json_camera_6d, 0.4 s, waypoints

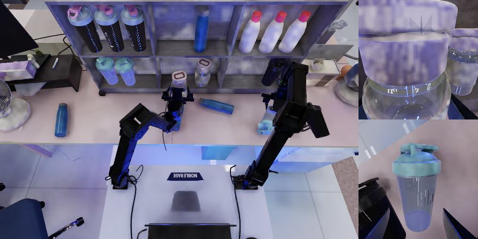R 488 -47 966, 4 67 74, -88 -33 34, 71. L 0 -173 1014, 11 -88 45, 99 9 -5, 85. Camera 952, -1 -47 -88
{"right": {"position": [0.488, -0.047, 0.966], "rotation": [-0.474, 0.662, -0.581, -0.880, -0.329, 0.344], "gripper": 0.071}, "left": {"position": [0.000, -0.173, 1.014], "rotation": [-0.006, -0.457, -0.890, 0.994, 0.091, -0.053], "gripper": 0.085}}

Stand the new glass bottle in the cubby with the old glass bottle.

{"right": {"position": [0.491, -0.025, 0.998], "rotation": [-0.458, 0.673, -0.581, -0.888, -0.317, 0.332], "gripper": 0.087}, "left": {"position": [0.000, -0.224, 1.044], "rotation": [0.003, -0.464, -0.886, 0.994, 0.095, -0.046], "gripper": 0.044}}
